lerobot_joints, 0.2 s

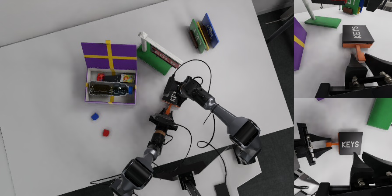R joints 30 108 -87 2 64 -22, 347 -82 102, 10 7 -99, 79 -61 3, 19. L joints -56 110 -33 -25 -39 9, 275 -2 17, 65 -49 -57, -60 -80 0, 33. Camera 223 105 1470, 10 -2 -99, -27 -96 -1
{"right_j1.pos": 30.3, "right_j2.pos": 108.1, "right_j3.pos": -86.9, "right_j4.pos": 1.8, "right_j5.pos": 64.3, "right_j6.pos": -21.9, "right_grip.pos": 20, "left_j1.pos": -56.4, "left_j2.pos": 109.7, "left_j3.pos": -33.0, "left_j4.pos": -25.1, "left_j5.pos": -39.4, "left_j6.pos": 9.0, "left_grip.pos": 33}

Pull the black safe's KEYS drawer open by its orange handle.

{"right_j1.pos": 30.3, "right_j2.pos": 108.1, "right_j3.pos": -86.9, "right_j4.pos": 1.8, "right_j5.pos": 64.3, "right_j6.pos": -21.9, "right_grip.pos": 19, "left_j1.pos": -56.4, "left_j2.pos": 109.7, "left_j3.pos": -33.0, "left_j4.pos": -25.1, "left_j5.pos": -39.4, "left_j6.pos": 9.0, "left_grip.pos": 32}
